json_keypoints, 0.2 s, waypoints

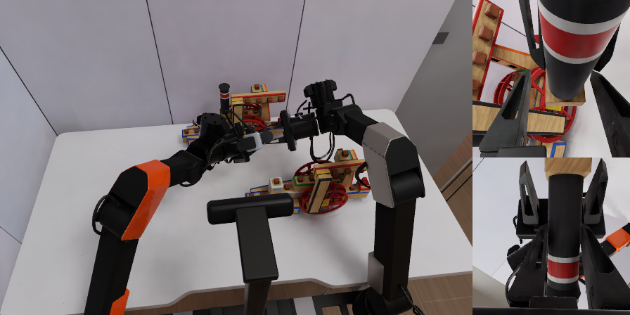R 396 -88 187, 13 92 -37, -72 -17 -68, 27. L 427 -78 154, 53 -77 -34, -70 -18 -70, 52. Camera -175 45 830, 62 -7 -78, -11 -99 0
{"right": {"points": [379.9, -198.3, 231.1, 412.4, -84.0, 202.4, 379.0, -91.9, 170.9]}, "left": {"points": [363.0, 14.6, 194.3, 402.2, -84.7, 128.7, 452.1, -72.1, 178.6]}}

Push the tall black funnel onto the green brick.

{"right": {"points": [379.9, -198.2, 231.2, 402.8, -86.1, 193.6, 388.5, -89.5, 180.1]}, "left": {"points": [363.0, 14.6, 194.3, 403.4, -84.3, 130.0, 450.6, -72.4, 176.9]}}
